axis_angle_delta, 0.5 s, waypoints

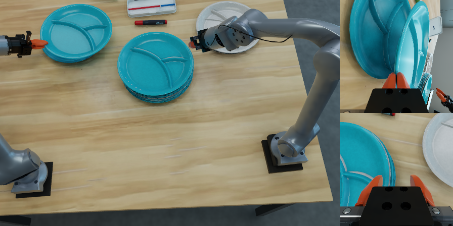R 370 -166 149, 52 25 -81, 28 -95 -12, 43. L 463 375 103, 39 -72 -57, 27 -50 82, 2. Camera -260 -26 999, 41 -2 -91, -10 -99 -2

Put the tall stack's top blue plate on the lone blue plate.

right position: 0.0 0.0 0.0; rotation: 0.08 -0.15 -0.99 0.1; gripper: 4.3
left position: 3.4 3.4 -5.4; rotation: -0.20 0.03 0.98 2.1; gripper: 0.0
